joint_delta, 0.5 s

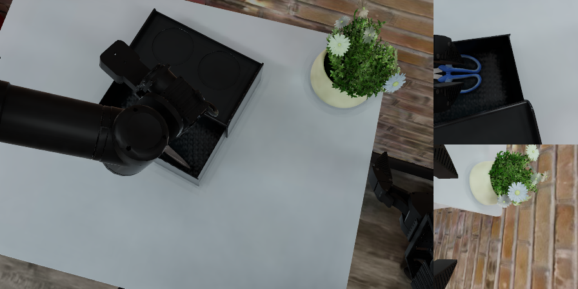R joints 4 -13 -9 -147 -33 81 -11, 478 -218 130, 81 15 -57, 17 -98 -2, 108. L joints -97 48 -117 -123 166 -55 85, 413 257 64, -2 29 -96, 91 -39 -14, 27. Camera 157 37 1010, 26 8 -96, 30 -95 0

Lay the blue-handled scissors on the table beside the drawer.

L497494487505517493479501
